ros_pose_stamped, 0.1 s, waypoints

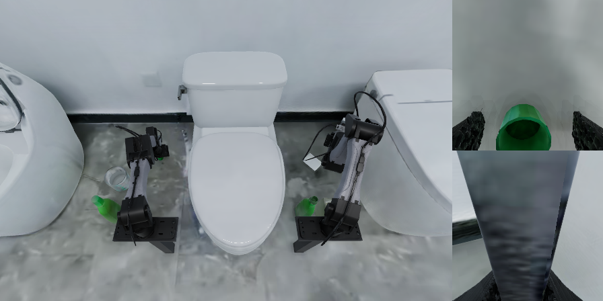R 471 -511 292, 83 -47 -30, -46 -88 12, 26. L 509 424 23, 25 5 -97, 22 -98 0, 70. Camera -195 38 1228, 52 0 -85, 0 -100 0
right_pose: {position: {x: 0.4706, y: -0.5109, z: 0.2917}, orientation: {x: 0.791, y: -0.155, z: 0.561, w: 0.187}}
right_gripper: {position: 0.0262}
left_pose: {position: {x: 0.5093, y: 0.4236, z: 0.0231}, orientation: {x: -0.986, y: -0.107, z: -0.129, w: 0.013}}
left_gripper: {position: 0.0701}

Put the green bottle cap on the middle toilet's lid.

right_pose: {position: {x: 0.4703, y: -0.5083, z: 0.2948}, orientation: {x: 0.792, y: -0.159, z: 0.562, w: 0.179}}
right_gripper: {position: 0.0000}
left_pose: {position: {x: 0.5046, y: 0.4235, z: 0.0231}, orientation: {x: -0.986, y: -0.112, z: -0.119, w: 0.011}}
left_gripper: {position: 0.0700}
